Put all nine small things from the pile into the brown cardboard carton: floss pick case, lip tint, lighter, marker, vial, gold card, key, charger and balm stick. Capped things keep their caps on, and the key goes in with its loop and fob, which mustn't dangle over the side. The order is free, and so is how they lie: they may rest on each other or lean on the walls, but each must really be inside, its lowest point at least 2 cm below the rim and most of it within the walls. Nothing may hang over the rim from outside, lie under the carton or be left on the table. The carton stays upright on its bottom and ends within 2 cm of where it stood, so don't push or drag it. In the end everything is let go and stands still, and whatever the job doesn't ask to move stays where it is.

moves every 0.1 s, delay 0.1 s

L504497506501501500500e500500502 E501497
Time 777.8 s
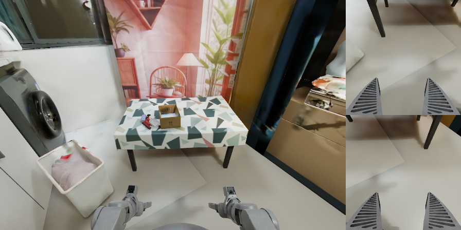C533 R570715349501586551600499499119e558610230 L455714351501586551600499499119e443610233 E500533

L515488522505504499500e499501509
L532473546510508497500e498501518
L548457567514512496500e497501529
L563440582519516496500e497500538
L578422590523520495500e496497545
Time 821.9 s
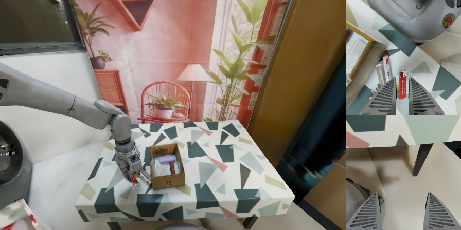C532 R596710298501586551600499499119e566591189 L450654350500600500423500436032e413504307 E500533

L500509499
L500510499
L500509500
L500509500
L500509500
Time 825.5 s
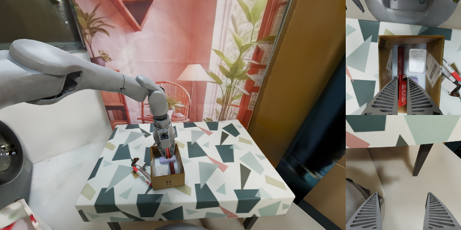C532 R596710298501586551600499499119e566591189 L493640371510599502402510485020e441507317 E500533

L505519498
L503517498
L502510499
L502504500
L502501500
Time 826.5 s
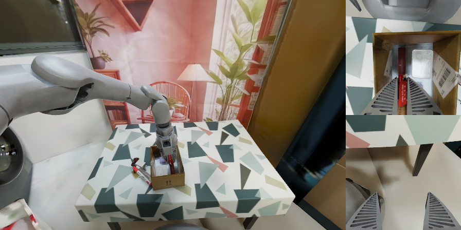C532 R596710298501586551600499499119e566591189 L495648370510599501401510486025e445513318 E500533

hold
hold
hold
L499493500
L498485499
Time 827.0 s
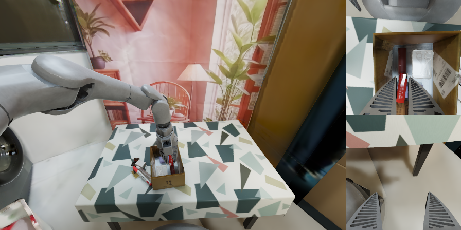C532 R596710298501586551600499499119e566591189 L495648370510599501401510487029e444513318 E500533

L494471497500498500500
L491460496500496500500
L475457493499487500500
L460458489498478500500
L447473486498472501500
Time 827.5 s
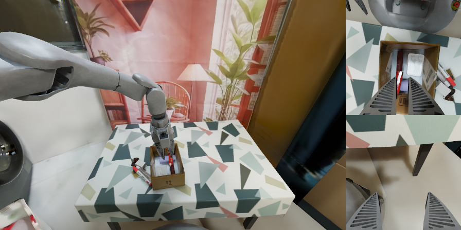C532 R596710298501586551600499499119e566591189 L489634367510600501404509475029e435503314 E500533

L445486486498470501500
L444500484498470500500
L445507484498470499500
L463527488498477499500
L479543493499483499500
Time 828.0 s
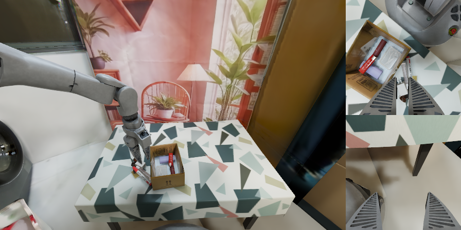C532 R596710298501586551600499499119e566591189 L462633360508600501427506432029e415497305 E500533

L493545493498492499500
L500538494498497500500
L504526497
L504518498e501514505
L502509500e498509501
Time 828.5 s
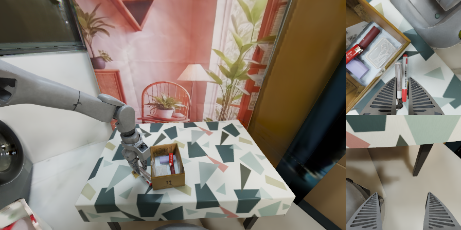C532 R596710298501586551600499499119e566591189 L460650358508600501435506424029e414505308 E500533

L498505498
L497501499
hold
hold
hold
hold
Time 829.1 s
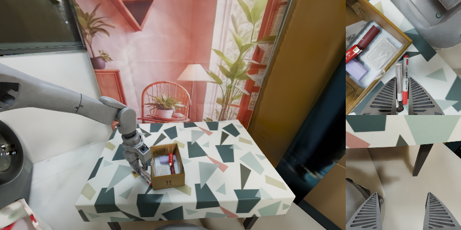C532 R596710298501586551600499499119e566591189 L460651358508600500435506424029e414508308 E500533

hold
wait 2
L501504501499500498517
L501508501498500497517
L501510500497500496510
L503511499497500496500
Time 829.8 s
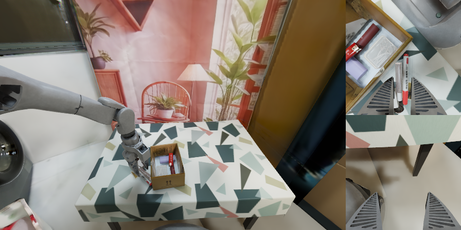C532 R596710298501586551600499499119e566591189 L459653359510599499435506424045e414509309 E500533

L504511499498500498500
L504511498
L506510498
L505510499
L504507500
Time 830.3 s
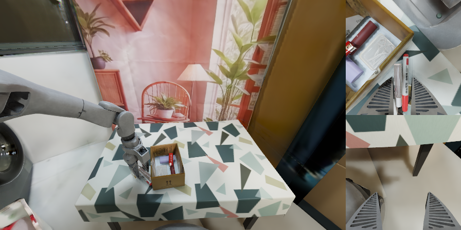C532 R596710298501586551600499499119e566591189 L459658359512599497436505424045e415513310 E500533

L503503500
L504500500
L504500500
L503500500
L502500499
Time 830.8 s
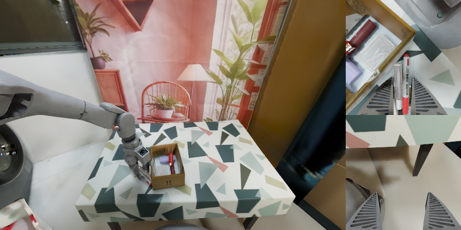C532 R596710298501586551600499499119e566591189 L460659359512599497436505424045e416514310 E500533

hold
L501500499500500499474
L501500499500500499474
L500500499500500500487
L500500500500500500488
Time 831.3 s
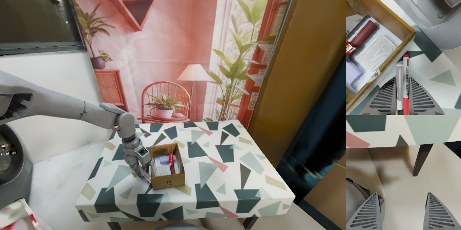C532 R596710298501586551600499499119e566591189 L460659359513599497436506424032e415514310 E500533

L500500500500500500488
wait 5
L498492500
L497484500
L494467500500501500490
L492454499500502500490
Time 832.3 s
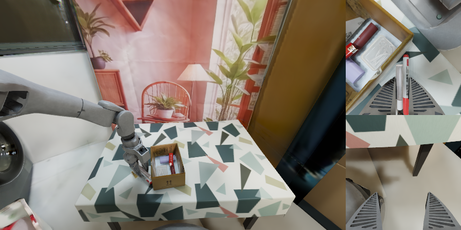C532 R596710298501586551600499499119e566591189 L460655358513599497435506424032e414511309 E500533

L491440501500509501490
L490432501499515501490
L509437508500521501490
L527445515501523501490
L549470516500525502490
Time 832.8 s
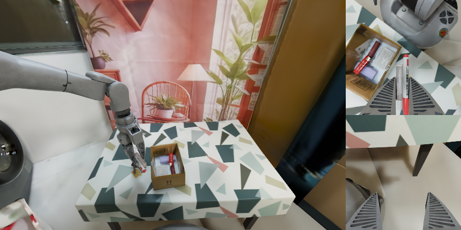C532 R596710298501586551600499499119e566591189 L460627358511599492419504441031e414499305 E500533

L560490517499525502490
L559518512498524503490e576520531
L553534510498523503490e578532526
L531545504499519502490
L510553498499514501490
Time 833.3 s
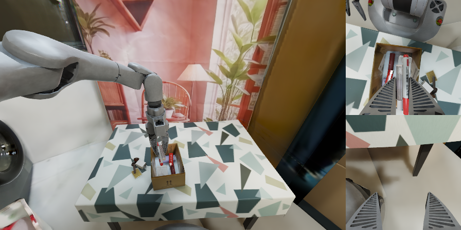C532 R596710298501586551600499499119e566591189 L485629366504599489403501477031e442504316 E500533

L496544495499507501490
L497530495
L497520498
L496517499
L497510499e506504500
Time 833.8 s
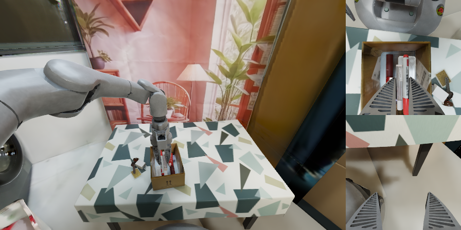C532 R596710298501586551600499499119e566591189 L486645365502599488401501485031e449516319 E500533

L498504499e506500500
L501498502
L501498502
hold
hold
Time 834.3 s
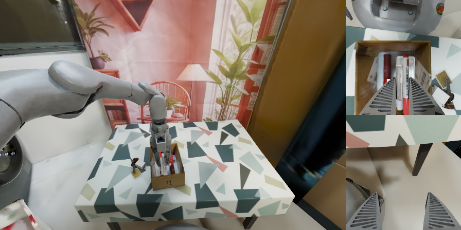C532 R596710298501586551600499499119e566591189 L485647365502599488401500486031e450517319 E500533

hold
L500500500500500500514
L501500500500500500512
L501500500500500500509
hold
hold
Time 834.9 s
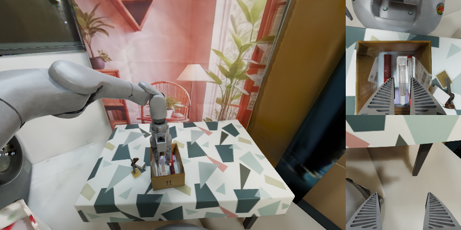C532 R596710298501586551600499499119e566591189 L485647365502599488401500486041e451516319 E500533

hold
L501491501
L502482502
L495465504501494501500
L489452506502489501500
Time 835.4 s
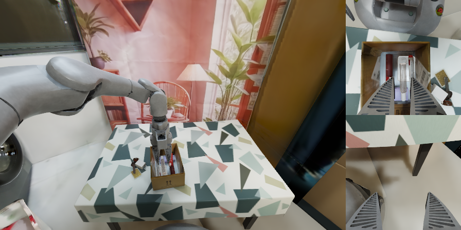C532 R596710298501586551600499499119e566591189 L485644365502599488401500485041e450515318 E500533

L465461514503479501500
L447475518504471501500
L438491517504467503500e461476486
L443498515504466503500e469482487
L453518513505467503500
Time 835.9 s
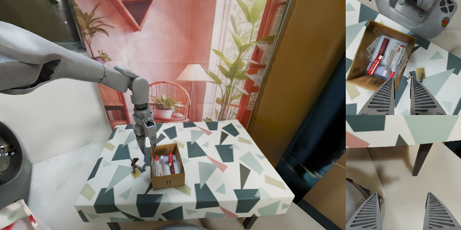C532 R596710298501586551600499499119e566591189 L466630371503600494417499444041e434501314 E500533

L461535511504467503500
L476544504502474502500
L489547499501480502500
L497536495500489501500
L500525494499495501500
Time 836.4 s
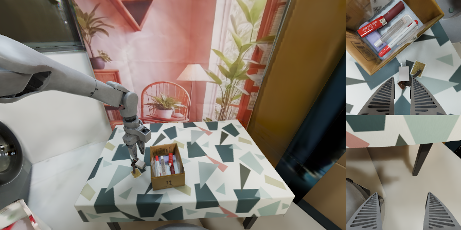C532 R596710298501586551600499499119e566591189 L452646376501600501450501414041e429505314 E500533

L501513496
L501506499
hold
hold
hold
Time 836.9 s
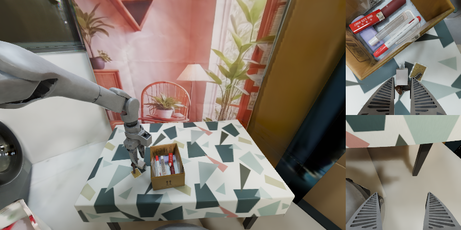C532 R596710298501586551600499499119e566591189 L452651375500600500452500412042e430508315 E500533

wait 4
L501504500
L501507501
L501510501
L502510500
L502510499
L501510500
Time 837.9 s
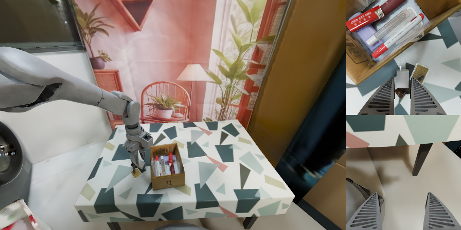C532 R596710298501586551600499499119e566591189 L453654375500600500453500412042e431511316 E500533

L500511500
L501511499
L501507499
L500502500
hold
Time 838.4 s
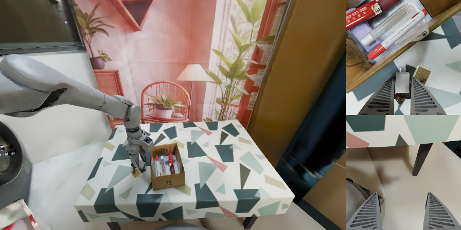C532 R596710298501586551600499499119e566591189 L453659375500600499453500412042e432514316 E500533

hold
L500500501500502500477
L500500501500502500477
L499500500500501500486
L499500499500500501486
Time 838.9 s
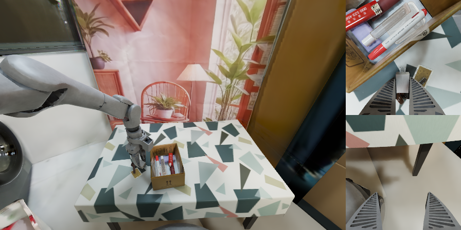C532 R596710298501586551600499499119e566591189 L453658375500600500452500412033e433514317 E500533

L500500499500500501486
hold
hold
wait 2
L499492500
L498484500
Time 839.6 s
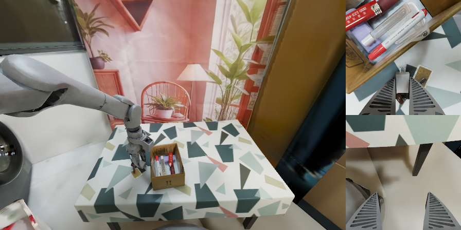C532 R596710298501586551600499499119e566591189 L454658375500600500452500412033e432513316 E500533

L495466501500502500490
L494454500500503500490
L500440500501511499490
L504433499501519499490
L527447492501525499490
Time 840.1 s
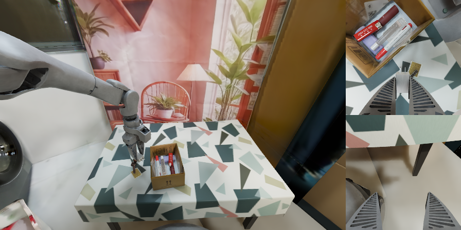C532 R596710298501586551600499499119e566591189 L453639374500600499442499419033e429501313 E500533

L547464486501528499490
L562483479500531500490
L564493478500531500490
L564507476500530500490
L562516475500529500490
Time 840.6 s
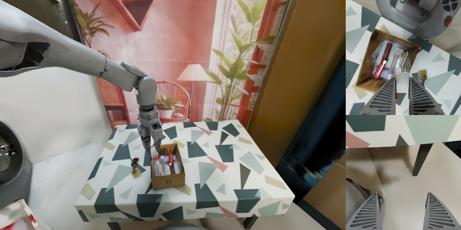C532 R596710298501586551600499499119e566591189 L477626366500600500410500456033e436492311 E500533

L546532477499523500490
L531542482499518500490
L514537489499510500490
L507527492499504500490e504520507
L502519496e500515505
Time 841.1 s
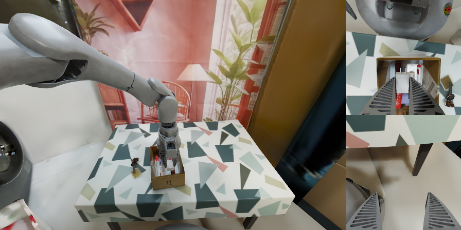C532 R596710298501586551600499499119e566591189 L494641357500600500401500486033e448499315 E500533

L501517497
L500510500
L500504501
L500501502
L500501502
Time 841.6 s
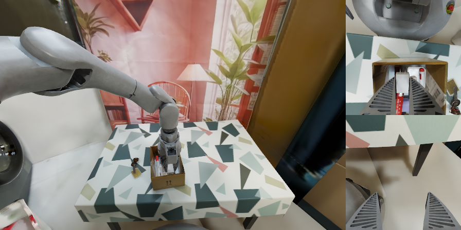C532 R596710298501586551600499499119e566591189 L495646356500600500401500486033e448503316 E500533

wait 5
L500500500500500500514
L500500500500500500510
L500500500500500500508
hold
hold
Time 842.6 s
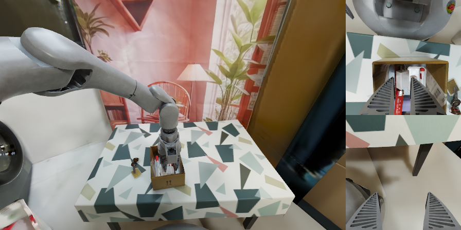C532 R596710298501586551600499499119e566591189 L495646356500600500401500486042e448503316 E500533

hold
L499492500
L499484500
L490470501500498500500
L483460501499497500500
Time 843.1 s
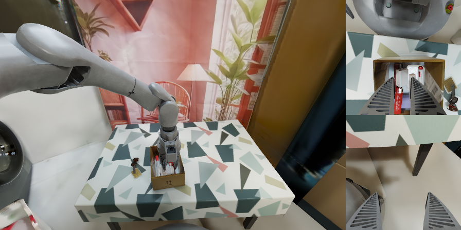C532 R596710298501586551600499499119e566591189 L494642357500600500401500486042e446501315 E500533

L463465504500492499500
L447475506500488499500
L438486508500484499500
L438492508500482499500
L440505507500482500500
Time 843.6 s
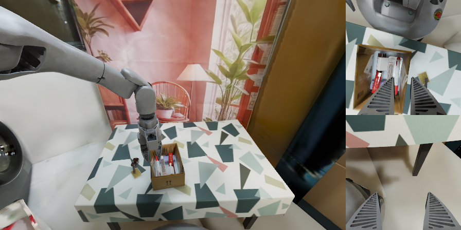C532 R596710298501586551600499499119e566591189 L471631360500600500405500469042e431493310 E500533

L443515507500482500500
L459535505500483499500e475525500
L474550503500484499500e485535506
L488551497499488499500
L495543496499492500500
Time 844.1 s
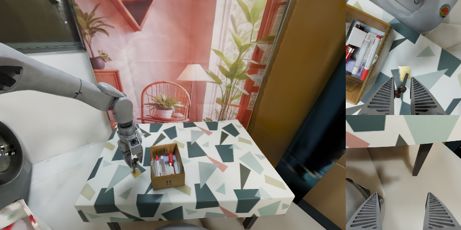C532 R596710298501586551600499499119e566591189 L450645363500600500418500443042e420501309 E500533

L499529498500496500500
L502519498
L502509499
L501503499
hold
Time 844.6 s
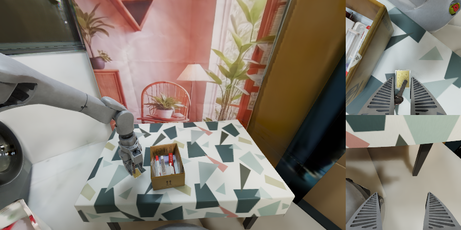C532 R596710298501586551600499499119e566591189 L449657362500600500421500439042e421508312 E500533

hold
hold
L501501501500499500513
L501502501500499500513
L501502500499500500508
L501502499
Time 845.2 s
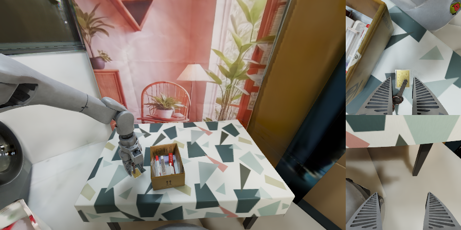C532 R596710298501586551600499499119e566591189 L449657363500600500421500438054e421509312 E500533

L502503498
L502503497
L502502498
L502502498
L502503499
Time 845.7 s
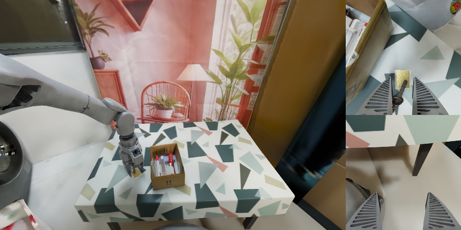C532 R596710298501586551600499499119e566591189 L449658363499600500421499439054e422510312 E500533

L502503499
L502502499
L502502499
L501503500
L501503500
